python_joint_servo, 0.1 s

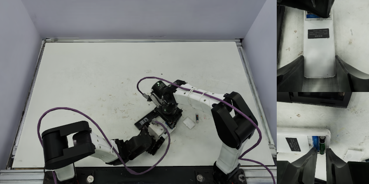R joints 38 105 69 -53 0 -5, 230 -126 28, 1 2 -100, 68 -73 -1, 14. L joints -73 100 30 40 -21 -12, 170 -53 19, 58 -67 -47, -75 -66 0, 54. Camera -153 26 947, 51 0 -86, -1 -100 0
right.servo_j([0.656, 1.838, 1.201, -0.923, -0.008, -0.087])
right.gripper.move(0.014)
left.servo_j([-1.271, 1.742, 0.524, 0.696, -0.361, -0.218])
left.gripper.move(0.054)

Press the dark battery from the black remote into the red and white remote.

right.servo_j([0.654, 1.833, 1.208, -0.910, -0.011, -0.088])
right.gripper.move(0.024)
left.servo_j([-1.272, 1.755, 0.508, 0.624, -0.347, -0.214])
left.gripper.move(0.020)
